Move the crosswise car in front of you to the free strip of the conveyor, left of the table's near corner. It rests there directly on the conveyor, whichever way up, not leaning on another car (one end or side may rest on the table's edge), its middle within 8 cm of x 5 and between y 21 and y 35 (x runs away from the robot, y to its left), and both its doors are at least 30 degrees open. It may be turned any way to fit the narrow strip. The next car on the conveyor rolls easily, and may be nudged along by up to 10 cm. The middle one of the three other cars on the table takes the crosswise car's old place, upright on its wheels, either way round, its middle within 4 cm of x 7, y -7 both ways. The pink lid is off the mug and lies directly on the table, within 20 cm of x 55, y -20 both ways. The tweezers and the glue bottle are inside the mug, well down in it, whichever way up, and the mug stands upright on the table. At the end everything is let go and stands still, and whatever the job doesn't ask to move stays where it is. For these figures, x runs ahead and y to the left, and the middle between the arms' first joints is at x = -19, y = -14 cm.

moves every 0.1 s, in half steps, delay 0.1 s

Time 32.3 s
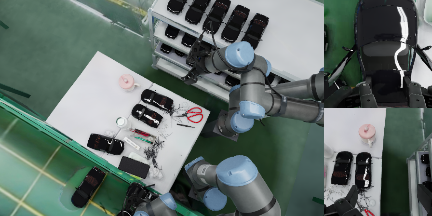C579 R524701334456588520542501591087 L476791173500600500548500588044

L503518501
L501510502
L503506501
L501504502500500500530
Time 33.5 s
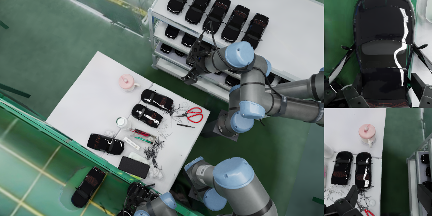C579 R524701334456588520542501591087 L477791173500600501548499588074

L509398509500494500500
L521378521498488501500
L530384530498484501500
L537386535500480500500
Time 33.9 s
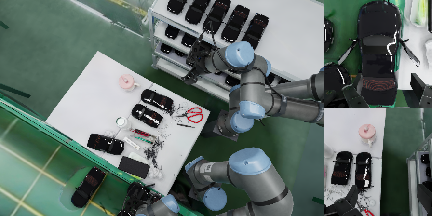C579 R524701334456588520542501591087 L480775176500600500544500590074

L537384535500480500500
L537384535500480500500
L535386536500480500500
L522428523500488500500
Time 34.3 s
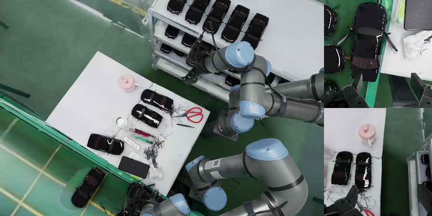C579 R524701334456588520542501591087 L486754182500600500532500595074

L509470509
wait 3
R494500501
R477502502498500496500
R449508505498500492500
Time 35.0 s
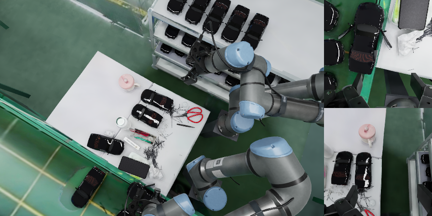C579 R524701334457588520542501591087 L488747184500600500528500596074

R419514508496498487500
R395526513495498485500
R375540517493498481500
R359558522492500479500
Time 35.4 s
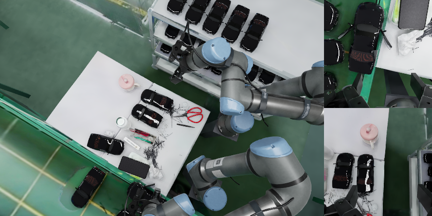C579 R509704336464592517541500591087 L488747184500600500528500596074

R347578524491498478500
R341600529491498478500
R341622531491498478500
R349640533489500477500
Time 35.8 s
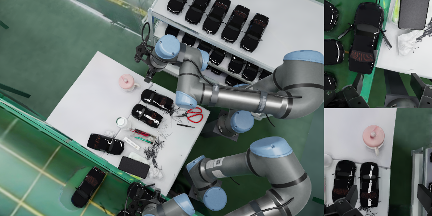C579 R480719341477597511540499592087 L488747184500600500528500596074

R360654533489500478500
R375662532489500478500
R393662528490500480500
R414652524491500482500
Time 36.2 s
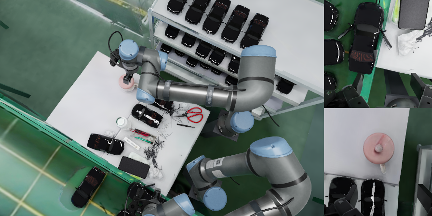C579 R453751347493600504540499592087 L488747184500600500528500596074

R436632520493500486500
R456602515496500491500
R474564510497500495500
R488528503
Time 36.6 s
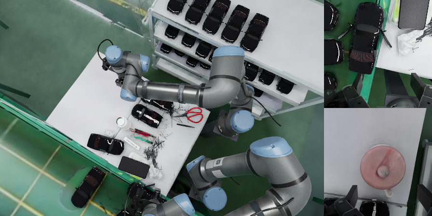C579 R444770350500600501540500592087 L488747184500600500528500596074

R496506502
hold
hold
hold
R496508502500500500460
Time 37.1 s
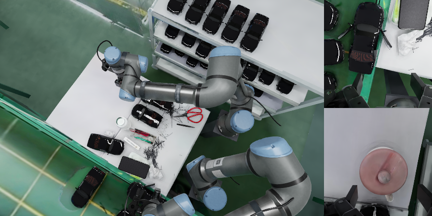C579 R443772350500600501540499592087 L488747184500600500528500596074

R492518502500500500460
R487524502500500500460
R489526501500500500475
R494526501500500500490
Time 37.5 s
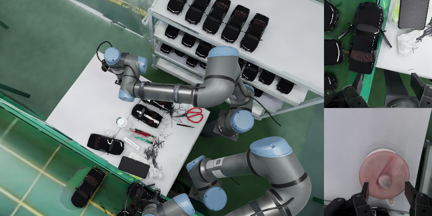C579 R442775350500600501540499592051 L488747184500600500528500596074

R497526499
R499522498
R500518500
R500512500
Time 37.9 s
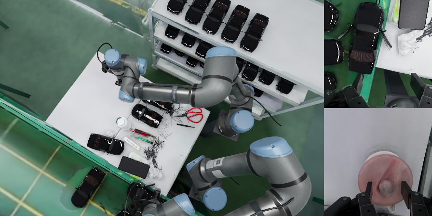C579 R441779351500600501540499592046 L488747184500600500528500596074

R502508499
R502504499500500500460
R502504499500500500460
R500502500500500500460
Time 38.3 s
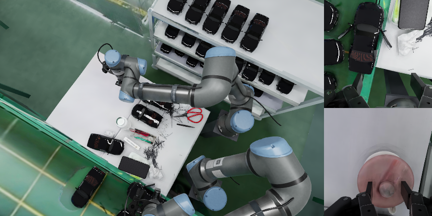C579 R441780351500600501540499592037 L488747184500600500528500596074

R500500500500500500470
R500500500500500500476
R500500500500500500476
R500500500500500500476
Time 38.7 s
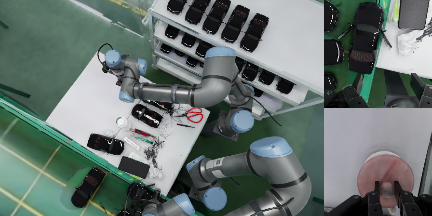C579 R441780351500600501540499592024 L488747184500600500528500596074

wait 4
R500492500
R500484500
R500452500
R497426499
R497440499
R498474501
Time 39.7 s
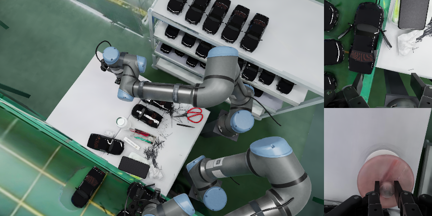C579 R441771351500600500540499592024 L488747184500600500528500596074

hold
hold
R480502492
R434516474
R382538449
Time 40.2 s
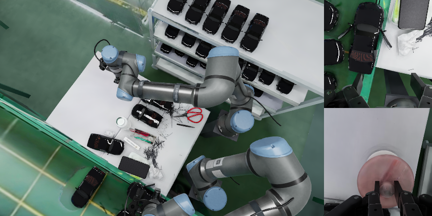C579 R439771350500600501540500592024 L488747184500600500528500596074

R357556430
R367560427
R408548445
R457528472
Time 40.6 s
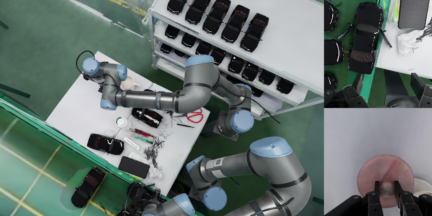C579 R413780337500600501540500592024 L488747184500600500528500596074

R491510491
R502504499
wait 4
R500512500
R500522500
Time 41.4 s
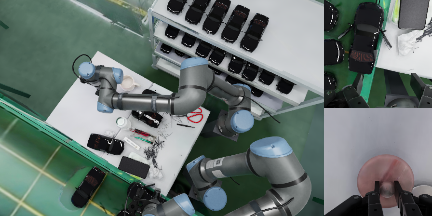C579 R412782336500600501540499592024 L488747184500600500528500596074

R500530500
R500530500
R500530500
R500530500
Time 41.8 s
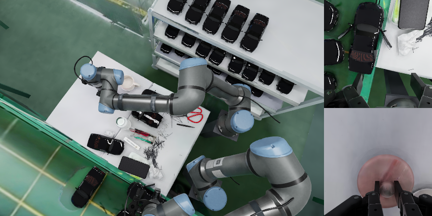C579 R412786336500600501540499592024 L488747184500600500528500596074

R500530500
R500530500
R500530500
R500530500
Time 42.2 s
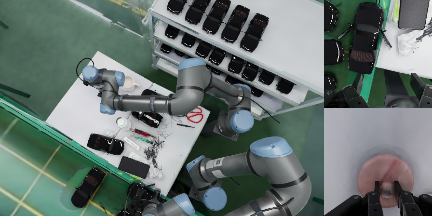C579 R412792336500600501540499592024 L488747184500600500528500596074

R500524500
R500518500
R500508500
R500504500
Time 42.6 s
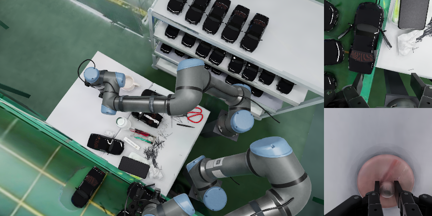C579 R412796336500600501540499592024 L488747184500600500528500596074

R500500500500500500526
R500500500500500500526
R500500500500500500526
R500500500500500500518
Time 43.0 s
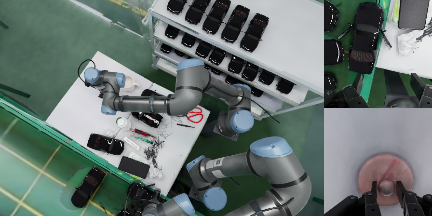C579 R412796336500600501540499592037 L488747184500600500528500596074

R500482500500500500506
R500464500
R518438500
R535424499
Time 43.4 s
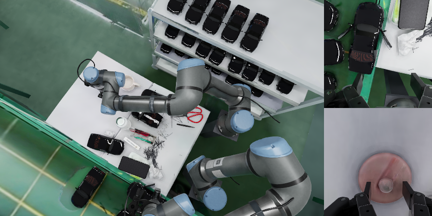C579 R413793336501600500540499592050 L488747184500600500528500596074

R560414500
R570410502
R579408502
R578408500
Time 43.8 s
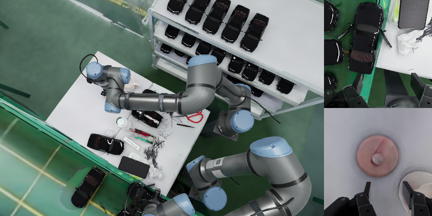C579 R425776336500600500540499592050 L488747184500600500528500596074

R549440500
R519472502
hold
hold
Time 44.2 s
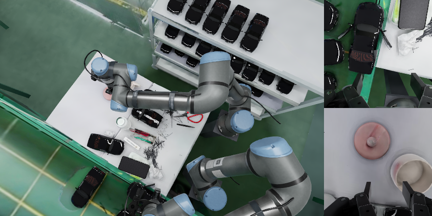C579 R431769336500600501540499592050 L488747184500600500528500596074

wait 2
R506494499
R525484492
R554470483
R583456470
R611450463
R635448458
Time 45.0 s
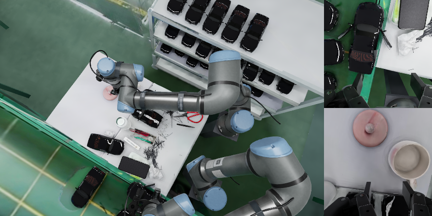C579 R445763331501600500540499592050 L488747184500600500528500596074

R657454457
R676464454
R689478454
R697494457
